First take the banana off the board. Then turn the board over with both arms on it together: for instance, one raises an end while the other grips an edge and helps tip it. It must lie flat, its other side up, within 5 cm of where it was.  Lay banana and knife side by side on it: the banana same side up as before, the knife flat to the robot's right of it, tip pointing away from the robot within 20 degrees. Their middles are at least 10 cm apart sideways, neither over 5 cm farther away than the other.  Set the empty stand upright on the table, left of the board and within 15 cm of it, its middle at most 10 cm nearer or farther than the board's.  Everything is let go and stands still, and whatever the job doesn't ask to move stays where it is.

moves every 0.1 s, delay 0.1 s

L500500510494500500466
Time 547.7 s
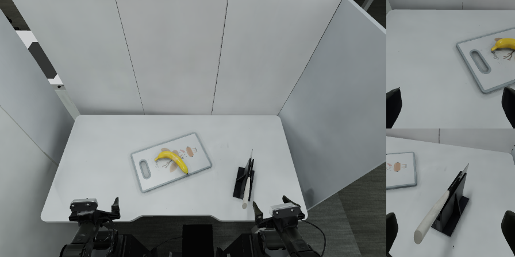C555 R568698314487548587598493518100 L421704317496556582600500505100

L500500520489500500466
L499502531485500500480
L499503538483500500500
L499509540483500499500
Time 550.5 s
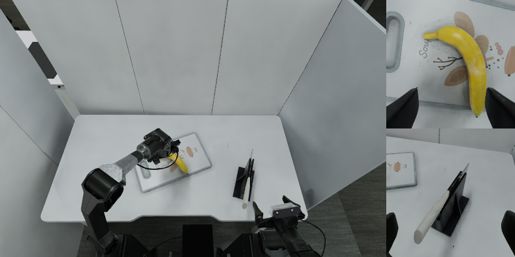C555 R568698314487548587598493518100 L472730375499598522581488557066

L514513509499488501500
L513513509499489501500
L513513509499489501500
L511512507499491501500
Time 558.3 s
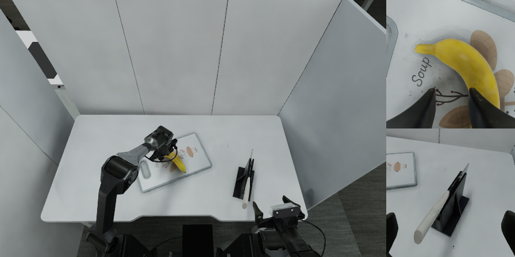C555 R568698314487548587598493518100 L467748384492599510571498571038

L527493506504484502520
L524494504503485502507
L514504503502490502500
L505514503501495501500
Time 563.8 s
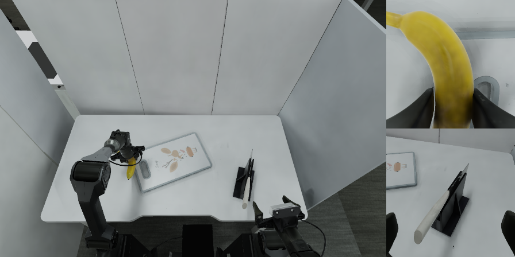C555 R568698314487548587598493518100 L426751379501600509593496536031

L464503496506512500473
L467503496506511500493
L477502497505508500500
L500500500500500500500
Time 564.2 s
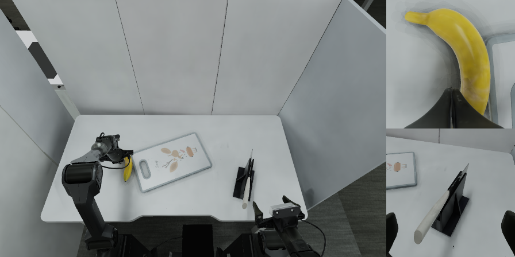C555 R568698314487548587598493518100 L414753377502599512597495524000

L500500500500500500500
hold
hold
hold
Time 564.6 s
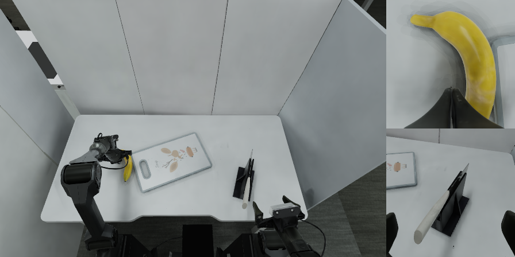C555 R568698314487548587598493518100 L414753378502599513597495524000

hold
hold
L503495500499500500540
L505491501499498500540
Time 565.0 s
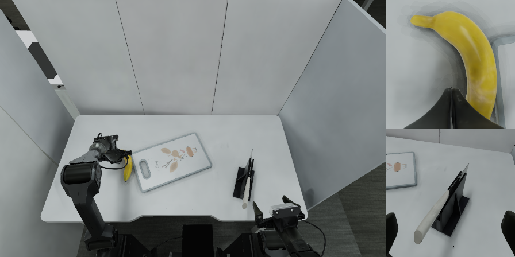C555 R568698314487548587598493518100 L413753378502599513597495523006

L513490505498495501540
L519490510497493502522
L523492513497492503508
L523496511496491503500
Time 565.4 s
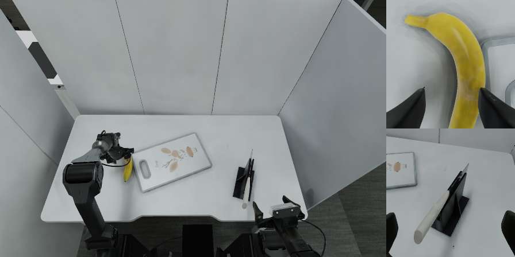C555 R568698314487548587598493518100 L417750379501599510596497527052

L515507507497494502500
L507515504499496501500
L503522502
L502524503
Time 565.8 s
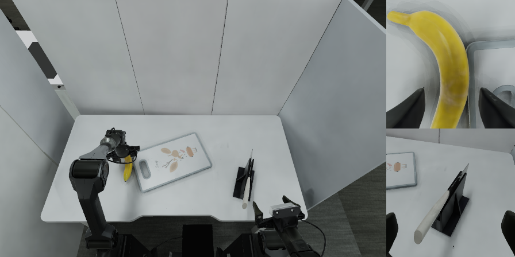C555 R568698314487548587598493518100 L421753381498600506595500533053

L502517501
L502509501
L496503499
L490502497
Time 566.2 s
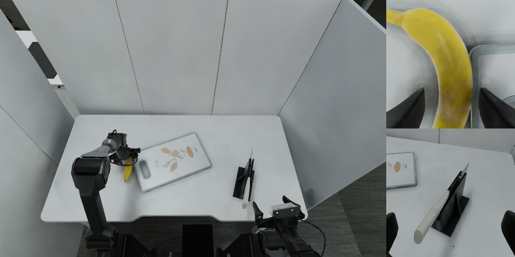C555 R568698314487548587598493518100 L421758381498600506594500533053

L483503494
L478502494
L478501494
L480500495
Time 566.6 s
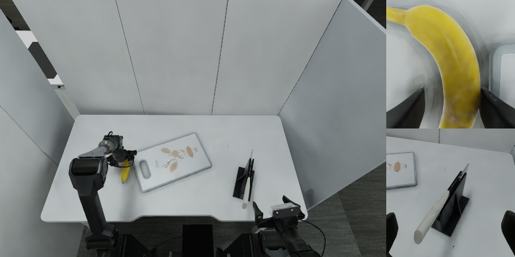C555 R568698314487548587598493518100 L416760378498600505594501533053

L485500497
L488499498
L491499499
L492499499
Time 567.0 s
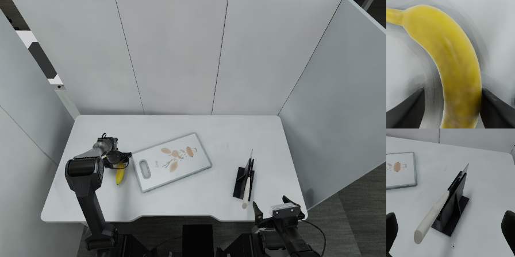C555 R568698314487548587598493518100 L410760376497600505595501533053

L493499499
L495498500
L500496502
L505495504
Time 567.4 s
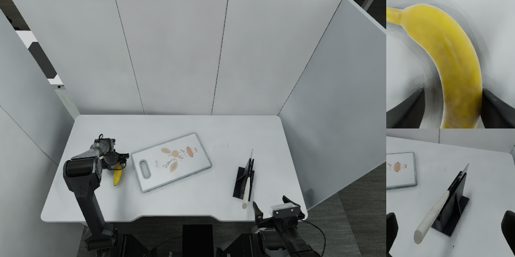C555 R568698314487548587598493518100 L408761375498600505595501532053

L506495504
L504495504
L504495504
L504495504
L504495504
L504496504
L503497503
L502498502
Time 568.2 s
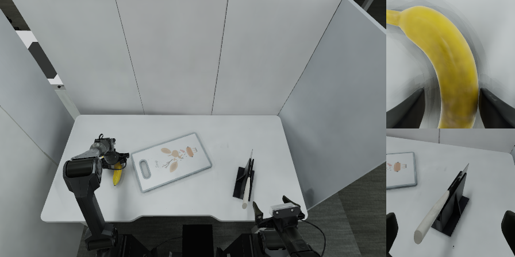C555 R568698314487548587598493518100 L408760376498600506595500532053

L501499502
hold
hold
hold
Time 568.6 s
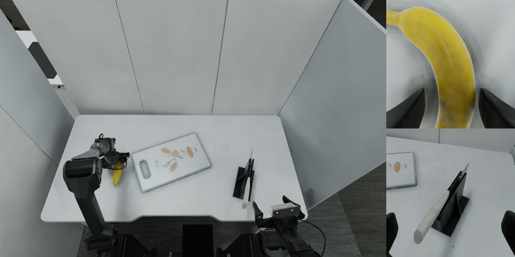C555 R568698314487548587598493518100 L409760376498600506594500533053

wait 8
L500490500
L500480500
L503473499
L506471497498500500500
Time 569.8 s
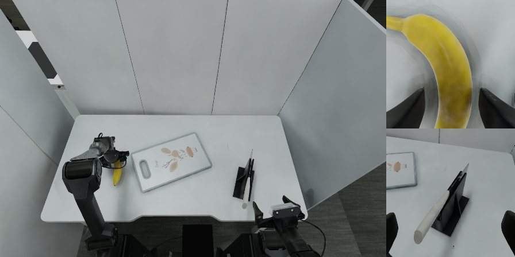C555 R568698314487548587598493518100 L409756377498600508594499533053

L517480496496499499500
L526489494495498499500
L533496493495498499500
L534499493495498499500
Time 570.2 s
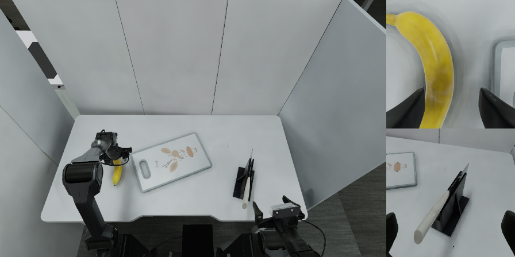C555 R568698314487548587598493518100 L415750377499600506594499534053

L523499495497498499500
L520500495497498500500
L519501495497498500500
L519501495496498500500
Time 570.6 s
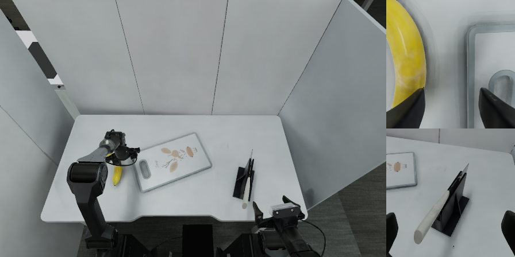C555 R568698314487548587598493518100 L424750376499600504593499536053

L515501496497499500500
L512502496497499500500
L510503495496499500500
L509503495496499500500
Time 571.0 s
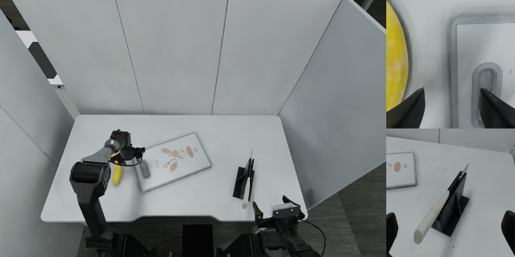C555 R568698314487548587598493518100 L429750376500600503593499537053

L508504495496499500500
L508504495497500500500
L508504495497500500500
L505504496497500500500
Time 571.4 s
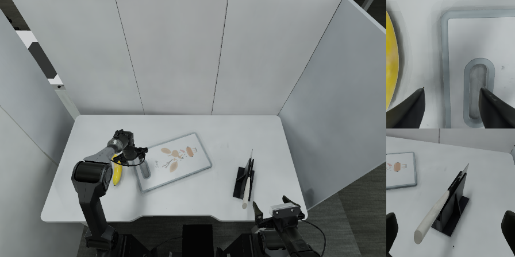C555 R568698314487548587598493518100 L432750375500600502593499537053

L502504496497499500500
L500503496497499500500
L500503496
L499503497
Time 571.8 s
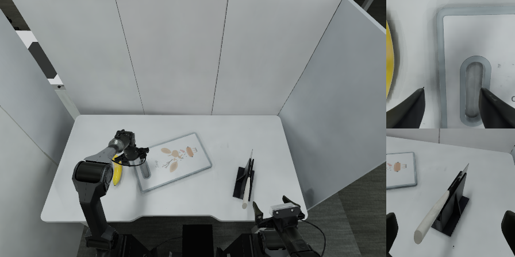C555 R568698314487548587598493518100 L433750375500600501593499538053

L499503497
L499503497
L499502498
hold
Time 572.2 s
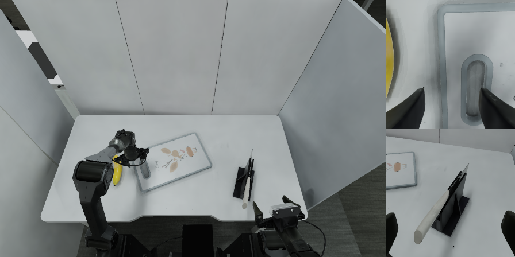C555 R568698314487548587598493518100 L433750374500600499593500538053

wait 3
L500503500
L501506500
L501508499
L502509499
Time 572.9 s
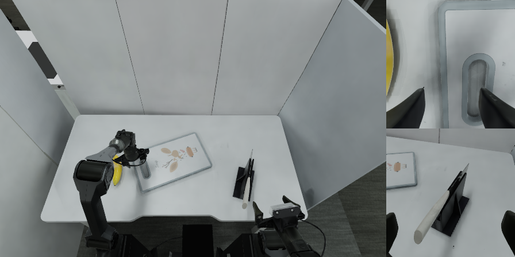C555 R568698314487548587598493518100 L433751374500600498592501538053

L502510499
L502511498
L502510497
L503510497
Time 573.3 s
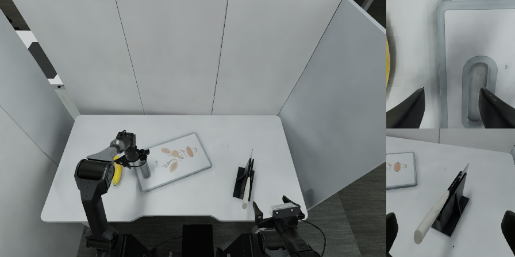C555 R568698314487548587598493518100 L433754374500600498592500538053

L503510497
L502511498
L502512498
L502512498
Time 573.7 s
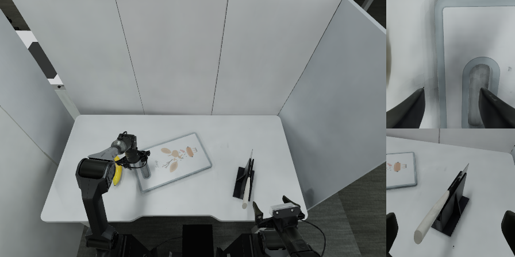C555 R568698314487548587598493518100 L434756374500600498592500538053

L502512497
L502511497
L502509497
L502509498
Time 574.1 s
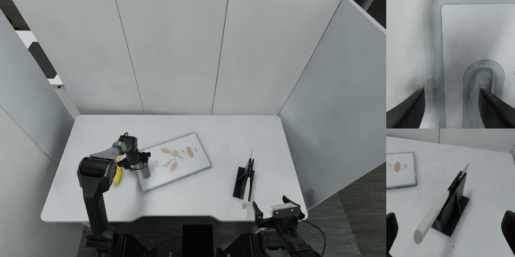C555 R568698314487548587598493518100 L434759374500600498592500538053

L502510498
L502511498
L501511498
L501511498
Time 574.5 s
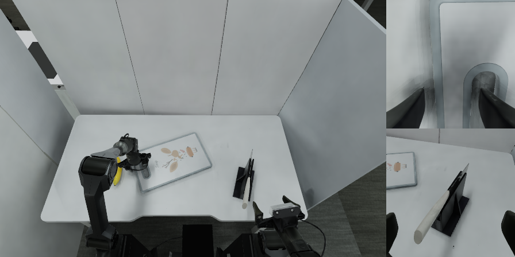C555 R568698314487548587598493518100 L434762374500600498592500538053

L501511498
L500500500
hold
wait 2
R500495509497500500480 L500501500500500500460
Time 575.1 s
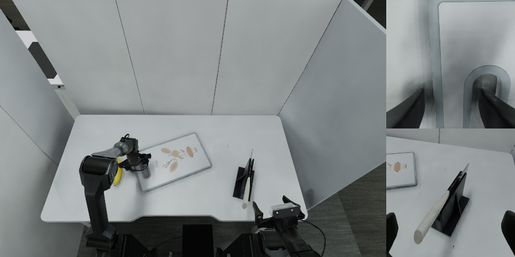C555 R568698314487548587598493518100 L434763374500600498592500538053

R500490519495500500480 L500501500500500500460
R501485531493501500490 L500501500500500500461
R501481538492501500500 L500501500500500500461
R501484543492501500500 L499494506502502502461
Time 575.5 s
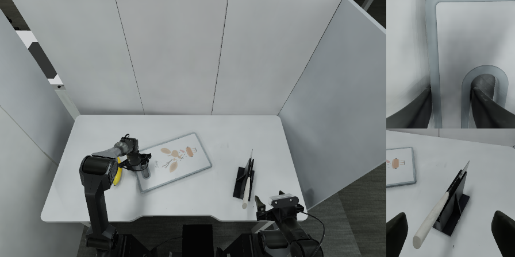C555 R567696320488556582598495518080 L434763374500600498592500538039

R500487544493501500500 L498486512505504504490
R500492545493501500500 L499477521509507507490
R501495545493501500500 L499468529512510509490
R500499545494501500500 L500462534515512510490
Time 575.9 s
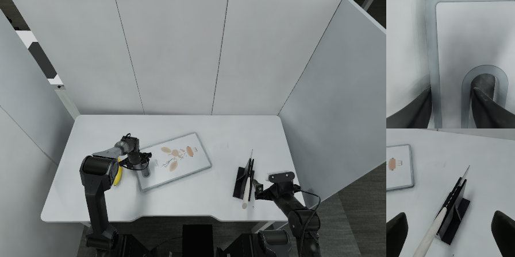C555 R567694334488565575598497518080 L434761376497600501593502536039

R500501545494500500500 L501460535517513509490
R493496542495497501500 L503460536518514509490
R487491540496494501500 L504459537519515508490
R480486537497491502500 L507458540520516507490
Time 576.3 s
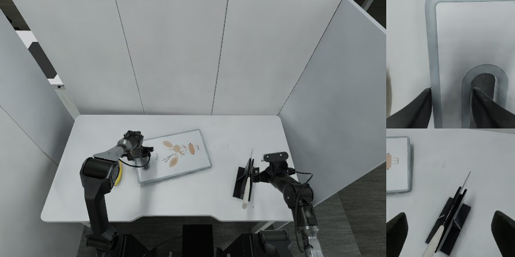C555 R566695347487571569598499520080 L435753385489598514596507526039

R475484535497488502500 L509457541521518506490
R471484534497487503500 L511457541523519505490
R469487532496486503500 L514456542524520505490
R468490530496486503500 L516456541524520503490
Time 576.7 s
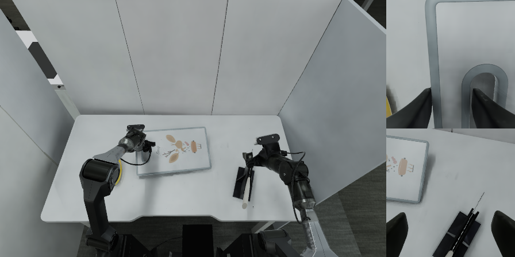C555 R558690359477573564595502531080 L436745394486594531599510513039

R467492529496486503500 L518457539524520502490
R466493529497486503500 L519458537525520501490
R465494528497486503500 L520458535525519500490
R465496528497485503500 L521459532525519499490
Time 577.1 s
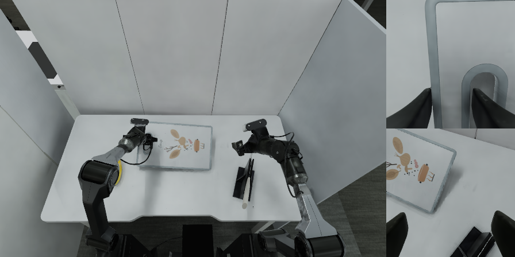C555 R548688369466575556589507544080 L440739404492586550599511497039

R464497527497485503500 L521459530525519498490
R463500526497485504500 L520460527525519497490
R462501524498485504500 L520460524525519496490
R462503523498485504500 L519460521525519495490
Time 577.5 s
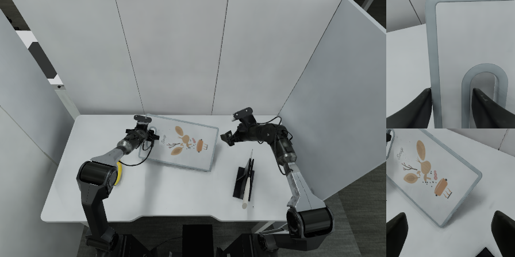C555 R537688379455576548581512557080 L446734411504575566598511482039

R461503522498485504500 L518460518526518495490
R461505521498485504500 L517460514526517494490
R460506520498485505500 L515459511527516493490
R460508518499485505500 L512460507527515492490
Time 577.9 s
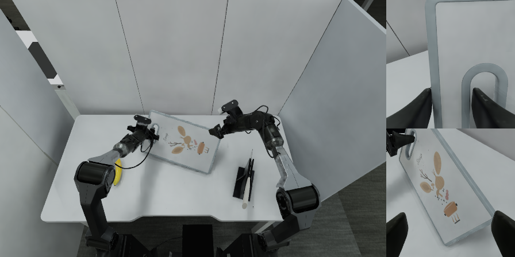C555 R524690387445574538571517569080 L449730414520560577594510468039

R460509517499485505500 L510461504528514491490
R459510515500485505500 L508463500526513491490
R459511513500485505500 L506466498524511491490
R459512511500485506500 L505471500518507494490
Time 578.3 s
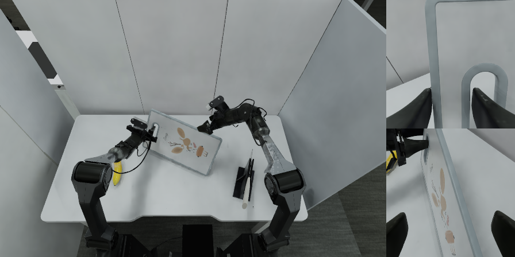C555 R512694393436572528559521578080 L451726414534541584590510459039

R461513509500485506500 L505474501513505496490
R472508505500489504500 L505476502510503498490
R476508503500492503500 L505477503509503498490
R478507502500493503500 L505477503508502498490
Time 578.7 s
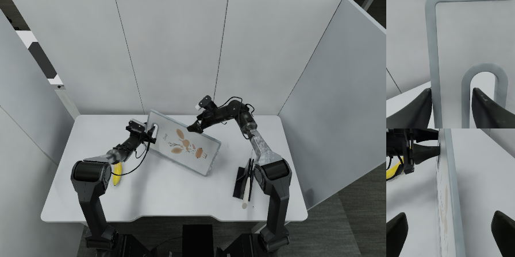C555 R501699396430569519547524585080 L451724413538535586589511456039

R478508502500494503500 L505477503508502498490
R481507501500494503500 L504480502507502498490
R485506500500496502500 L502483502506501498490
R488504500501497502500 L501486502504500498490
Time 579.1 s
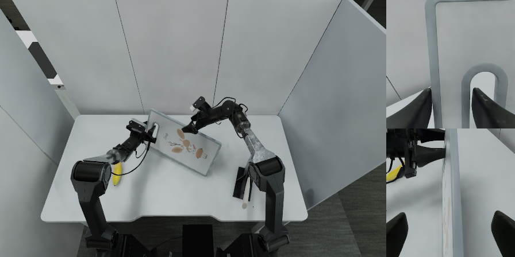C555 R495702397428567515542526587080 L452722414540531586588513455039

R489503500 L500490502
R490502502 L499494501
R490503503 L499496501500499497490
R490503503 L499496501500499497490
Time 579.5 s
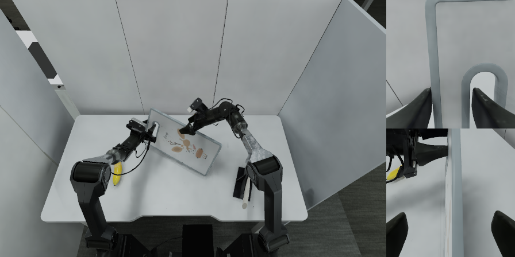C555 R492705397427567514541526588080 L452720414540529587588515454039

R491502503 L499497501499499497490
R493499502 L499497501499499497490
R496498502 L500498501499499497490
R497496502 L500498501499499497490
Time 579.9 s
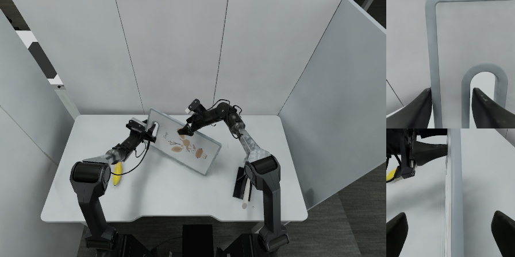C555 R491706397427567513540526588080 L452720414540529587588515454039

R497496502 L500498501
R497497502 L500498501
R497497502 L501498501
R498498501 L501498501
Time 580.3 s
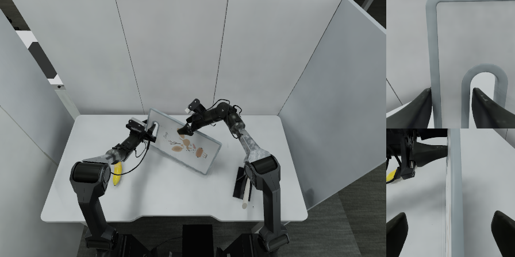C555 R490706398427567514540526588080 L452720414540529587588513455039

R498498500
hold
hold
hold
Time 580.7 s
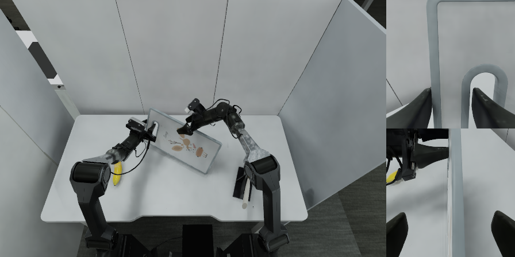C555 R490705398426566514540526588080 L452719414540529587588513455039

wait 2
R494507504496499501460
R487514508493499503460
R490513505493499503460
R495510499494499501460
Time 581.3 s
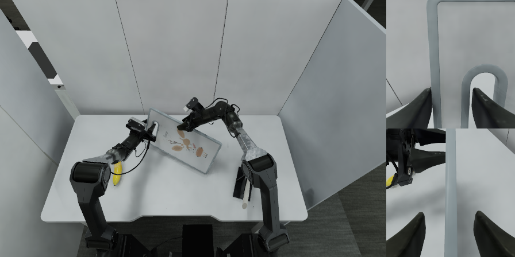C555 R487707401425565513539528588039 L452719414540529587588513455039

R499503496497499500468
R500499497498499500486
R501500498498500500489
R502500498498500500489
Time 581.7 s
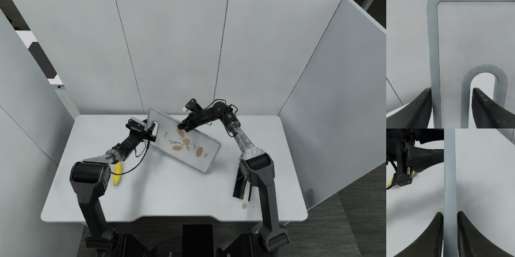C555 R486709400424564510538531587011 L452719414540529587589513455039

R496496500502499497489 L495498501501499499490
R491493502506497494490 L490496503502497498490
R485491504511496492490 L486496504503495496490
R481492504514495490490 L482498505503493496490
